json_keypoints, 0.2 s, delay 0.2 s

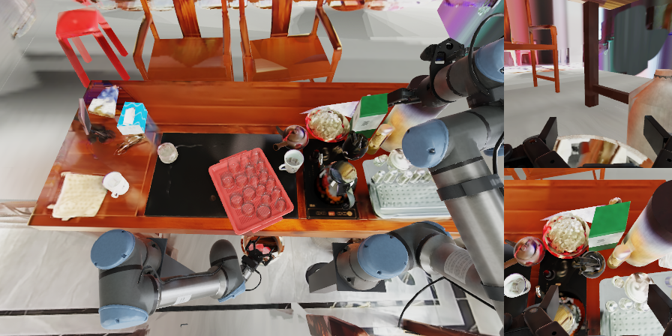R 374 -439 1175, 49 0 -87, 2 -100 0, 87. L 180 -80 309, 81 -59 1, -59 -81 1, 88. Camera -148 -35 1745, 48 3 -88, 3 -100 -2
{"right": {"points": [315.4, -439.9, 1279.8, 372.7, -385.8, 1174.7, 374.6, -492.8, 1175.1]}, "left": {"points": [83.2, -9.1, 307.8, 148.5, -123.2, 309.7, 211.9, -36.2, 308.8]}}

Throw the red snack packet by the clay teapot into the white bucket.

{"left": {"points": [25.1, 1.3, 307.1, 83.1, -107.6, 261.7, 146.4, -21.1, 261.7]}}
